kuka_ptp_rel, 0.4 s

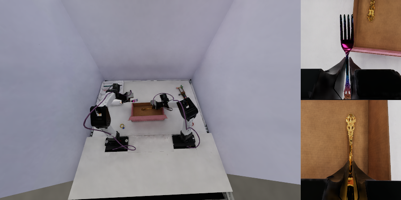R joints 25 111 54 5 -49 -57, 324 -31 31, 5 85 -52, 98 6 19, 6. L joints -3 97 73 -48 43 78, 360 199 133, 20 -69 -70, -98 -11 -18, 5. Camera -167 16 957, 54 -3 -84, -3 -100 1

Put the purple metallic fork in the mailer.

R: PTP_REL {A1 0.01, A2 0.16, A3 0.42, A4 -0.83, A5 -0.09, A6 -0.35}
R: GRIP(24.5)
L: GRIP(0.0)
